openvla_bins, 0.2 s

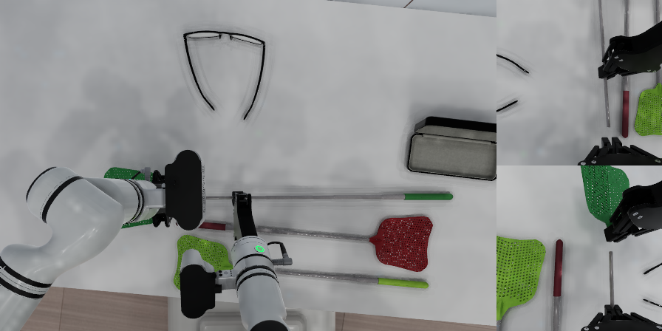R -18 57 803, -15 -50 86, 6 -87 -49, 4. L -126 56 784, 16 6 99, 1 100 -6, 8. Camera 860, -2 5 -100

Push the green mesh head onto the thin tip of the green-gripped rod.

128 128 128 128 128 128 0 133 128 128 128 128 128 0
